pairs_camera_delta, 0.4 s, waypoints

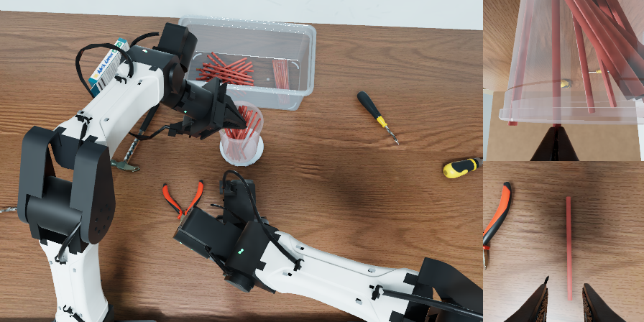R -9 118 788, -4 -13 99, 100 -2 4, 25. L -1 -70 809, 78 34 54, 10 -90 42, 2. Camera 858, 0 -40 -91

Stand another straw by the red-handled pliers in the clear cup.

R: position x=+10 y=+15 z=+13 rotation rx=-1.6 ry=+1.9 rz=-0.3 grip=+1 | L: position x=+0 y=+1 z=+1 rotation rx=+0.0 ry=+0.0 rz=+0.1 grip=-2
